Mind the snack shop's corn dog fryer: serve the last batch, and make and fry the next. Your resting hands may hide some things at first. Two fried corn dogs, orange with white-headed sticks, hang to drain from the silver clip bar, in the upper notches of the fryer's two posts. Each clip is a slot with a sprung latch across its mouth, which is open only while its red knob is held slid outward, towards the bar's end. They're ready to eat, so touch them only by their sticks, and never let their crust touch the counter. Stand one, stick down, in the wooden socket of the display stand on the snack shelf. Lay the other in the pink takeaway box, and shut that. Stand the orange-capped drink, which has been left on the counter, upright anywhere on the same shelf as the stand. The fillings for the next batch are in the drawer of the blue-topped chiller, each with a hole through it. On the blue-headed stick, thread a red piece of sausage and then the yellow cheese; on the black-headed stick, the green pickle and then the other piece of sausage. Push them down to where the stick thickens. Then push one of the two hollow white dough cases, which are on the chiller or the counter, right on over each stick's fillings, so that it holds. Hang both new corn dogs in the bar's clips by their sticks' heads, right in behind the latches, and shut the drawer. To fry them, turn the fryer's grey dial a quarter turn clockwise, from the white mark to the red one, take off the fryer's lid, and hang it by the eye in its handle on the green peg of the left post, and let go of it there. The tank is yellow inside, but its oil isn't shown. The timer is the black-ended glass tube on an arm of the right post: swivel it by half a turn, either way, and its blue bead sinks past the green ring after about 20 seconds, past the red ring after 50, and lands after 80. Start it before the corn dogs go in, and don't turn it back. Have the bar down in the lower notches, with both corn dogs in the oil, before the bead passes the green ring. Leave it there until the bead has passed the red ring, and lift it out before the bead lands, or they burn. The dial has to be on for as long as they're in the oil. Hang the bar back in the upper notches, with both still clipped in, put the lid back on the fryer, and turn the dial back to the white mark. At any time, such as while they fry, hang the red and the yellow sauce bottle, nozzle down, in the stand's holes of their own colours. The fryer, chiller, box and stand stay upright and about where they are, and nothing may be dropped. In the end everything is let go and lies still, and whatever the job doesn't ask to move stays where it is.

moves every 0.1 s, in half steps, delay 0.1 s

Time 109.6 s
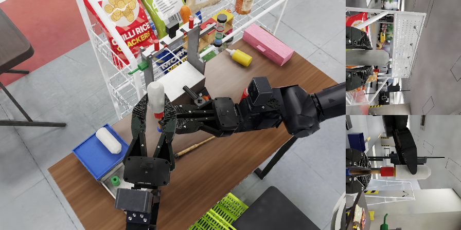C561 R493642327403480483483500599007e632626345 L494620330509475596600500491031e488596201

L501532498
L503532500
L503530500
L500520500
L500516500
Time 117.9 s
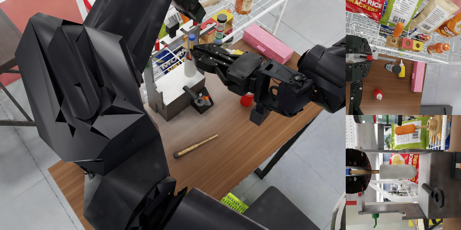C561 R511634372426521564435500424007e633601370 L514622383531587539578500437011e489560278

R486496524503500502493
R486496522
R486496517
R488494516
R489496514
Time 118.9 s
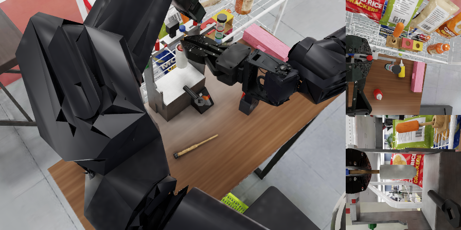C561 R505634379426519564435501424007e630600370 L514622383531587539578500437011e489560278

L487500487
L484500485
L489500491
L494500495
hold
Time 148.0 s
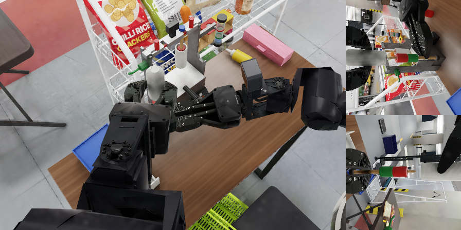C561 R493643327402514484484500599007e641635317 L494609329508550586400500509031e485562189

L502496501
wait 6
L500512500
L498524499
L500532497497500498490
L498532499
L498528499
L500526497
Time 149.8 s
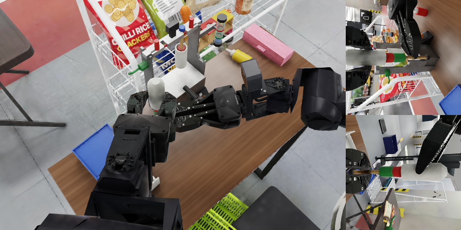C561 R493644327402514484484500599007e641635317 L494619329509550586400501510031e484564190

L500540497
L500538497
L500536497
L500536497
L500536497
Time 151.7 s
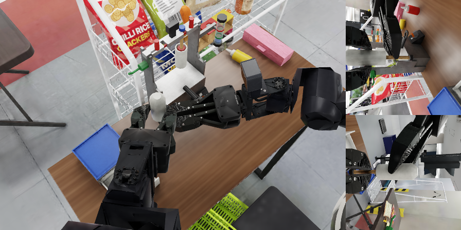C561 R493643327402514484483500599007e641635317 L494631329509551586400501510034e483567192

R502508501 L500494503503500500505
R502508501 L500494503
R502508501
R502506501
R500504500
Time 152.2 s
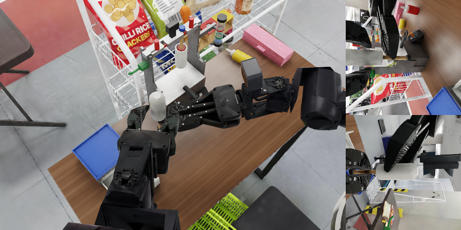C561 R493643327402513484483500599007e641635317 L494631329509551586400501509042e484567191

L499484476
L496472453
Re506496525 L485464448497494488500
Re508494532 L480462454496488476500
L470462474492480455500
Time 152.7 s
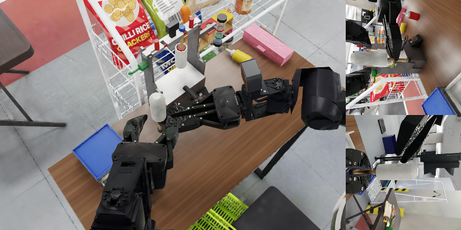C561 R493644327402514484484500599007e641635319 L493627320511551585401509507042e488563185

L467468490487472436500
L465466513486468430500
Re505492529 L473468527484468429500
R500500510520502500493e509490540 L479472542482468430500
R499500517540504501493 L483474550479470430500
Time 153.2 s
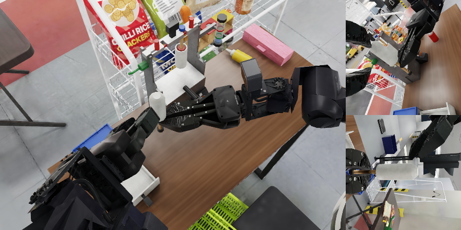C561 R493643327402514485484497599007e642634323 L486620320520555581424561477042e486563188

R500494523560506501493 L491478559479470430500
R502492530574508502493 L492482565477468431500
R505490532580506499493 L498488570473468431500
R509492530579506496493 L502490572470466431500
R514486534581506495493 L509492573469466433500
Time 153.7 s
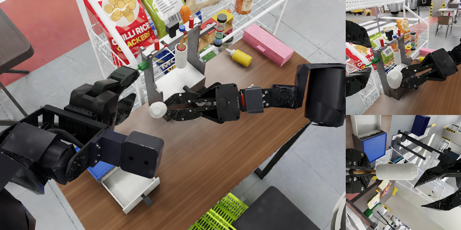C561 R493643336402519502490440580007e644630333 L483616335531556576485582445042e478569204

R518486532582506493493 L512494573468468434500e485534567
R520484533581506490493 L514496570467468436500e490534568
R521486529580506489493 L518496568466468433500
R522486530580506486493 L518500558462468435500
R524490531581508485493 L516498554460466438500
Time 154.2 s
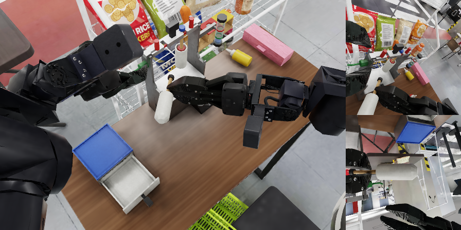C561 R498638347405518524486403518007e644625344 L485616352543558570549550429042e474575221

R524490534579510483493 L518494542464470446500
R522496533579512481493 L517494531469474453500
R520494533579514478493 L518504529478482467500
R517498534577516476493 L521510532484488478500
R511496529575518475493e482502501 L527518531493494489500
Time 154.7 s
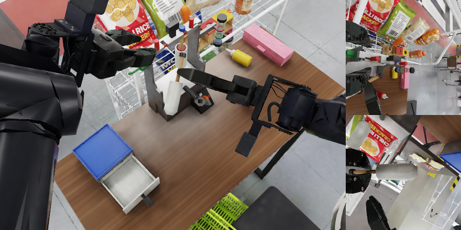C561 R504634356412508546468419452007e639622349 L489618360551558564577504436042e474575234

R508498529575522472493e478504496 L525520530
R501500528571528472493 L519514518e506518518
R492502527569532468493 L508506506e504514511
R479502514557530469493
R472506506551526471493
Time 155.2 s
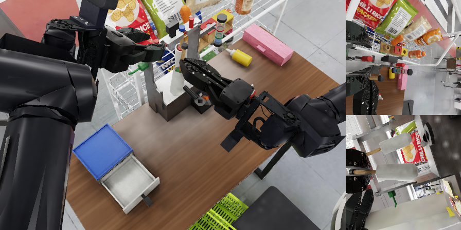C561 R505632362427493567436473428007e630623348 L492621365551557564578501438042e475578239

R474508500536518477493
R479510501524514483493
R487508500512506491493
R493508499
R498508503
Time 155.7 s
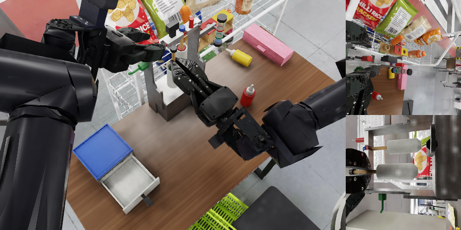C561 R500632362436485575424499435007e620624345 L493621365551557564578500438042e475578239

R499506502
R499506502
R499506502
hold
hold
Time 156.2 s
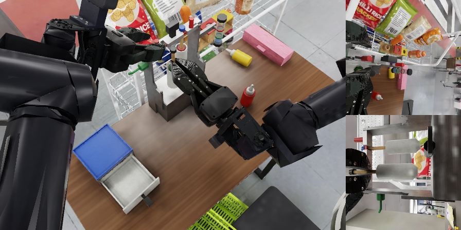C561 R500633362435485575425500434007e620624345 L493621365551557564578500438042e475578239

hold
hold
L500500500500502500460
L500500500500500500460
L500500500500500500466
L503500500500500500485
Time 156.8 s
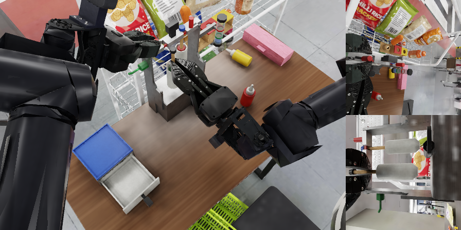C561 R500633362435485574425500434007e620624346 L493621365551557564578500437013e475578239

L500500500500500500489
L500500500500500500489
L500500500500500500489
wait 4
L494500495
L487500490
L483500486
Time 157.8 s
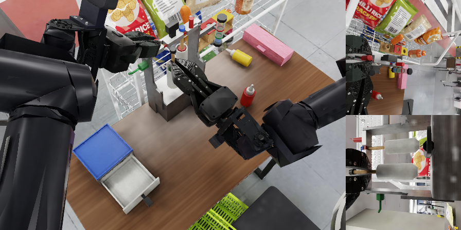C561 R500633362435486574425500434007e620624346 L492621364552557564578500437012e475578239

L483500486
L487500490
L492500497
L496500499
hold
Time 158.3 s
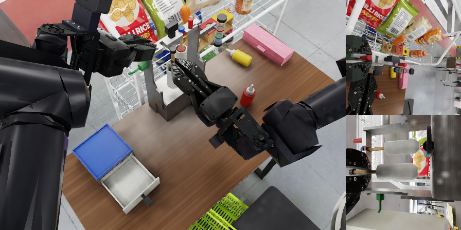C561 R500633362435486574425500434007e619624346 L490621362552557564578500437012e475578237

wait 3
R492498507
R482498514
R479496517
R482496516499502502493
R485496516
R486496514
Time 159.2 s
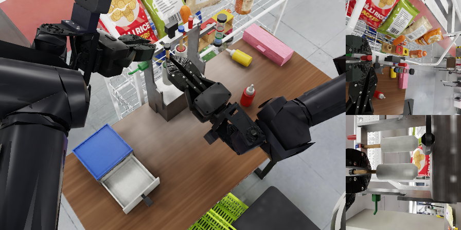C561 R497634365435486575425500434007e617623345 L490621362551557564578500437012e475578237

R489496514
R488496516 L504500498
R488498516 L507500498
R489498517 L507500498
R493498512 L512500504
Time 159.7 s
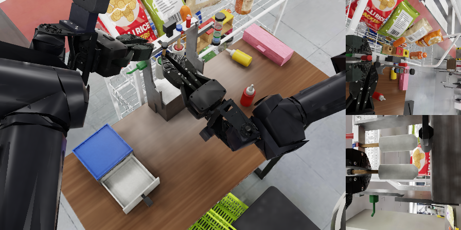C561 R494633368435486574425500434008e615623345 L489621363550557565578501438012e475578237

R497498508 L517500508
R498500506 L519500512
R498500506 L519500512
R498500506 L514500508
R499500504 L509500502
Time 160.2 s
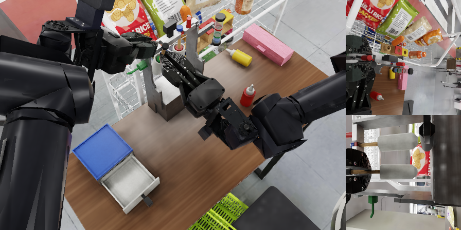C561 R494633368435486574425500434007e615623345 L491621364551557564578500438012e475578239

R499500504 L506500499
R499500504 L506500502
R499500504 L506500502
R499500504 L504500501
R499500504 L504500501
R499500504 L504500501
R499500504 L504500501
R499500504 L504500501
R499500504 L504500501
R499500504
R499500504
R499500504
R499500504
R504498498490500490493
R509498492478500480493
R511490486473498476493 L497500495
R511484483474496477493 L489498491
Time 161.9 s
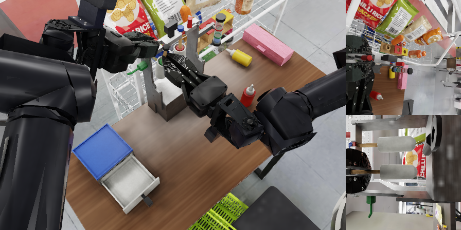C561 R495635367434500575425501434007e617621348 L492621365551557564578500437011e475578239

R510482485478498483493 L483498486
R507482488481498485493 L478500486
R502488494491498493493 L483500489
R502486501 L487500495
L488500496
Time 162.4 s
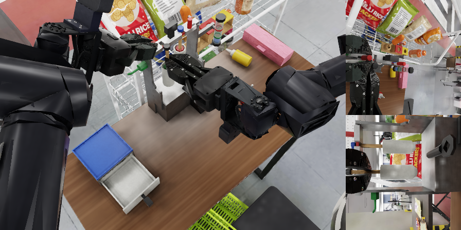C561 R497633364434521572426500433007e618618353 L491621363552557564578500437011e475578237

L488500496
L488500496
L490500497
L491502498
L493502499
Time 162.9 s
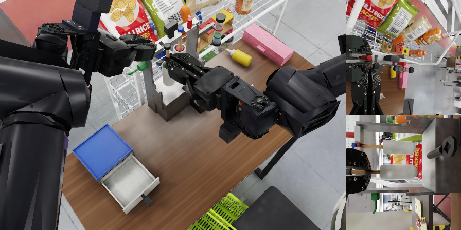C561 R497633364434521572426500433007e618618353 L491621362552557564578500437011e475578237

L494502498
L496500499
L496500502
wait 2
R495502503 L496500499
R492502507 L492500497
R493502505 L492500497
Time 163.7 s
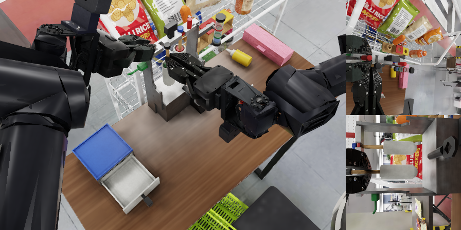C561 R497633365434521573426501433007e618618353 L490621362552557564578500437011e475578237

R496498502 L494500498
hold
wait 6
R496500502
R492500507
R493500509
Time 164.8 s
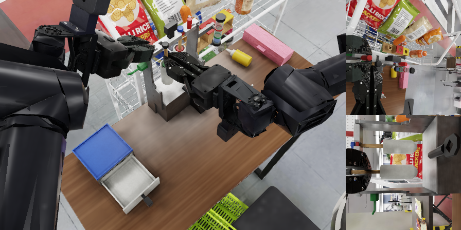C561 R496633366434521572426500433007e617618353 L490621362552557564578500437011e475578237

R491500511
R491500508
R493498509
R494500508
R494502508
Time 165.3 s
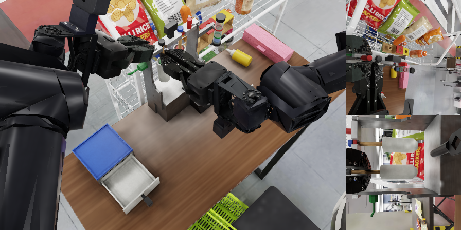C561 R494633368434521572426500433007e616617353 L490621362552557564578500437011e475578237

R498502503 L505500504
L510500510
L516500515
L522500517
L516500512
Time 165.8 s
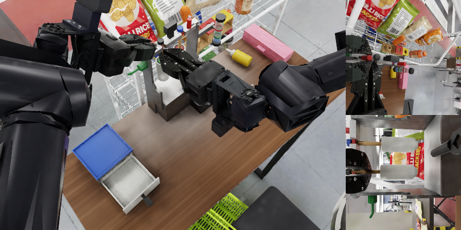C561 R493633369434521572426501433007e616617353 L491621363551557564578500437011e475578238

L509500507
L508500503
L506500502
L506500502
L506500502
L506500502
L504500501
L504500501
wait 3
R500502500500500500517 L502500501500502500516
R500502500500500500517 L502500501500500500516
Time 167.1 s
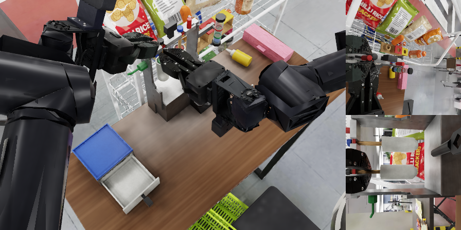C561 R493633368434521572426500433008e616617353 L492621364551557564578500437012e475578239

R500500500500500500514 L503500500500500500514
R500500500500500500506 L504498498498502499507
hold
hold
hold
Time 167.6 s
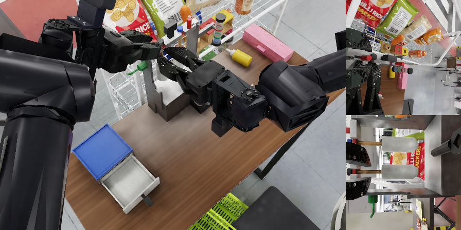C561 R493633368434521572426500433022e616617353 L492621364551557564578500437026e475578238

hold
R516500482 L488486483
R534500463 L473470466
R550510453494500495500 L473478451498478503500
R559516457490500490500 L486492446492458507500
R579540478481498482500 L511532415489450504500
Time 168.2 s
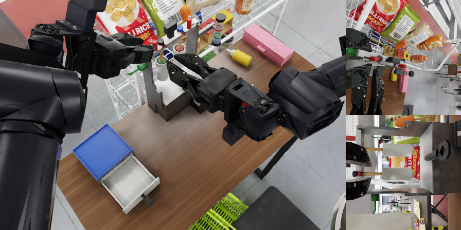C561 R501633363436523573425500434022e621618353 L488618358543560568584500446026e474576230

R596564491471498475500 L519560395489446504500
R600580505473500476500 L519586378489450501500
R593586502476500479500e584500500 L521586382494458501500
R580608499474500475500e567504492 L516592383497460500500
R565616495471500475500 L519598382496462499500
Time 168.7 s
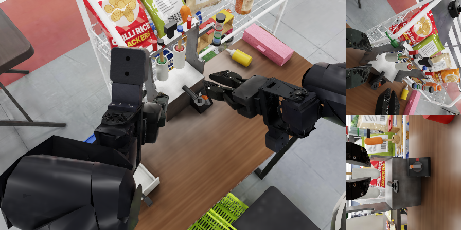C561 R523652361442551563426500433022e637618355 L490632334507563577599503488026e479573202

R528604499476502479500 L520602381496462499500
R499592502480502480500 L517602384498462499500
R477564510487500487500 L517606384500462497500
R474544523495500493500 L517610384500462497500
R479534527 L519612388501460498500
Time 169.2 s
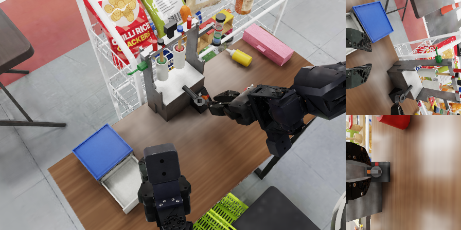C561 R526675361452570553426500433022e638619354 L492653308479560577597504524026e487570187

R480532522 L514616391504456498500
R489518514 L511616412510450497500
R496506505 L504616427514444501500
L494582478513458500500e545622520
L485554516508474499500e540586516
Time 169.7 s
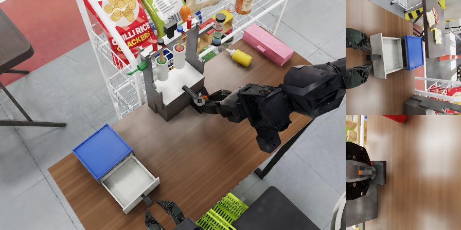C561 R523680364453571552426501433022e635619353 L490678288445552566578502563026e491590190

L456516539506484502500
L454508545
L443496557
L439496561
L439494561
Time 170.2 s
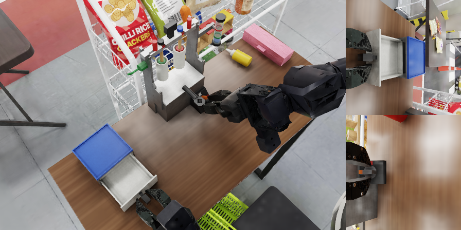C561 R523680364453571552426500433022e635619353 L480684297440551561572500570026e495600194

L439492561
L446492552
L455492544
L467496532
L473496527e504510508
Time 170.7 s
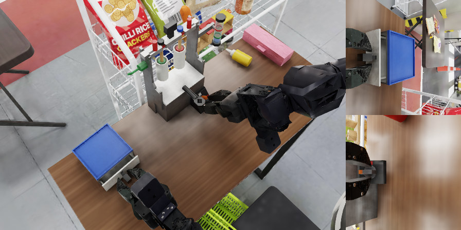C561 R523680364453571552426500433022e635619353 L468683309439550562571500570026e492602200

L485498516e504508501
L495500503
hold
hold
hold
R500500500500502500477 L514486486
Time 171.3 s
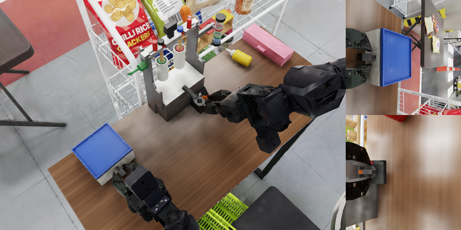C561 R523680364453571552426500433022e635619353 L466683312439550562571500570026e493603201

R500500500500502500477 L528472471
R500500500500500500484 L532474466
R500500500500500500492 L526482470
R500500500493510509492 L514490483
R500500500486522517492 L506498492
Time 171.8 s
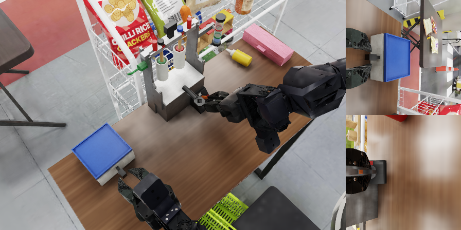C561 R523680364453571553425499434008e635620352 L471677307439550562571500570026e492600197

R500500500475538529492
R500500500466550537492
R501500498460560545492
R503502500456564547492
R503502500455566548492
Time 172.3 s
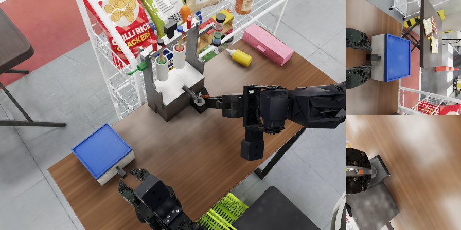C561 R523680364453570553412460474008e638628340 L471677306439550562571500570026e492599197

R503502500455566548492
R501502498460560545492
R501502498464554540492
R501502498470544532492
R501502498475536526492
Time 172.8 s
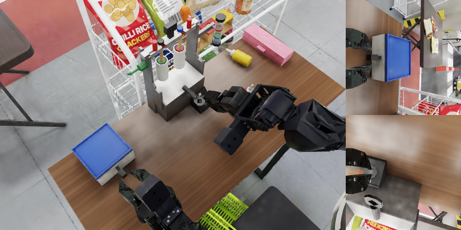C561 R523680364452570553437431536008e636635318 L471677306439550562571500570026e492599196

R501502498481526518492e483502492
R501502498487518513492e489498511
R500500500496508505492
hold
hold
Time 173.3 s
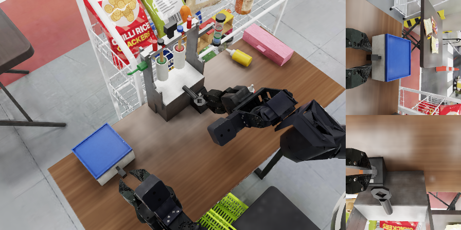C561 R523680364453570553454429553008e633636314 L471677306439550562571500570026e492598196

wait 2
R501500498498500499514 L505484509492518494500
R501500498500500500512 L514466518486536489500
R513482487499500502510 L516446538478554503500
R525464471e523496526 L530446556472568513500
R526448480492492517500e561490543 L537448570476572524500
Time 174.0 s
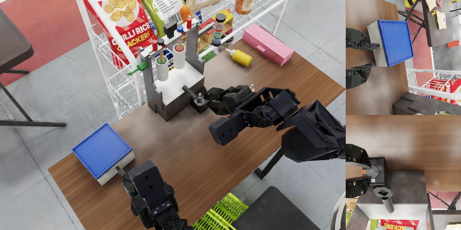C561 R525678363453571553455430554018e635635315 L478674310462562569590507544026e487587194

R518436494485484532500 L532450573480570532500
R522436517478484544500 L540462572483572535500
R515454520483490535500 L520468552496542522500
R521456532480492535500 L520474549494540523500
R508464516482492529500 L519492528492530517500
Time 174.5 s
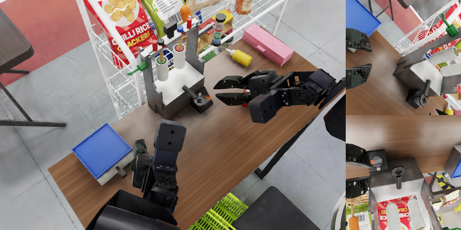C561 R528666362429561535469428562018e655631323 L487666324486568572594532488026e482584201

R523450546478504538500 L527476547499542524500
R513436538460506555500 L536484548494562533500
R526438564457522558500 L543480559498572542500e492516539
R524448567458534556500 L536480558501570544500e492514539
R519460553459542552500 L536488551502570542500
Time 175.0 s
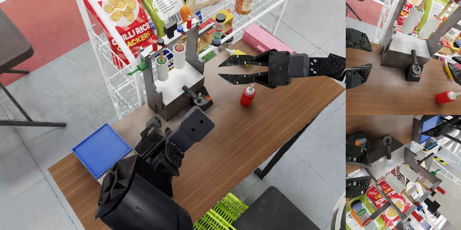C561 R530651371409533527504444583018e667627316 L496662335504569572563554445026e480586209

R518466552462548549500 L533486552507570543500
R511468544467552548500 L527488547511568544500
R509472543471554546500e455512437 L528490545511570544500
R505476532478548541500e463508466 L525490543514568544500
R501482521484538533500 L519486543518566542500
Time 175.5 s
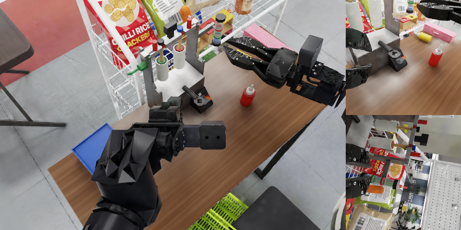C561 R534642384421506561560483579018e657632295 L506660346523569569495571430026e478587220

R497486513486526524500 L517492536517556536500
R497490510489518517500e485506506 L513494535515548532500e499502553
R498490506498508509500e511504534 L517508536511532521500e505512549
R494494498 L517518544509518512500
R497498498 L520530536502508504500
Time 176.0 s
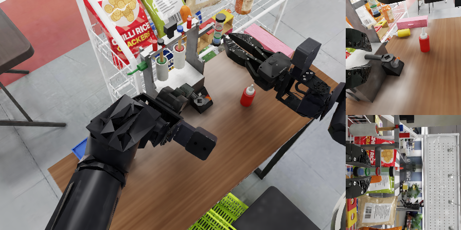C561 R534640388433500574574500567018e652633294 L511660355533568566450571451026e477587233

R498496499e522498537 L517530534
R500496500e522498537 L510516520
R496494499 L505506507
hold
R503500502
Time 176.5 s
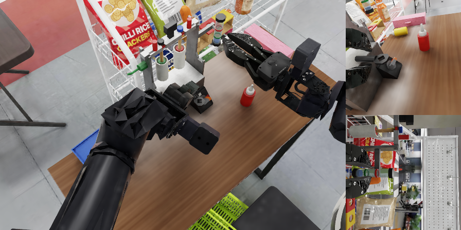C561 R534639387432500574574499568018e654633298 L514665360533568565448571453026e478589239

hold
hold
hold
hold
hold
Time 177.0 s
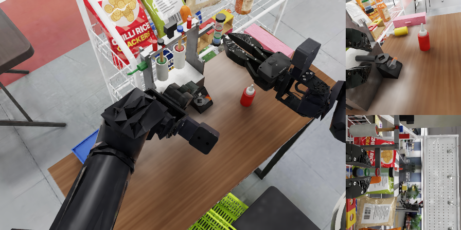C561 R534639387433500574574500567018e655633299 L514665360533568565448571452026e478589240

hold
hold
R500500500500500500519 L500500500500500500474
R500500500500500500519 L500500500500500500474
R500500500500500500515 L500500500500500500480
R500500500500500500506 L500500500500500500488
